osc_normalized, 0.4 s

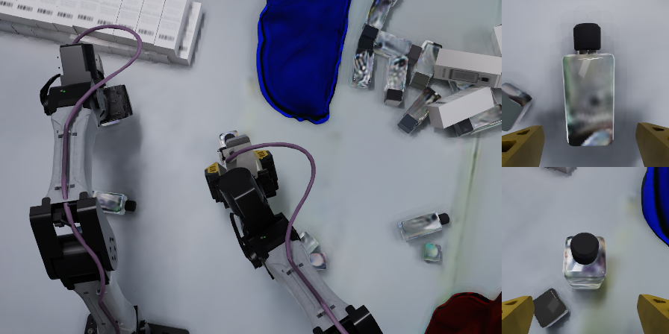R 362 75 91, 67 34 -66, 46 -89 1, 72. L 429 359 60, 22 10 -97, 43 -90 0, 63. Camera 146 10 1259, 18 3 -98, 17 -98 0

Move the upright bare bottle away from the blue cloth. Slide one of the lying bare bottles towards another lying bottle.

[0.038, 0.017, -0.032, -0.002, 0.007, -0.012, -0.52, 0.020, 0.007, -0.052, 0.001, -0.007, -0.005, -0.33]
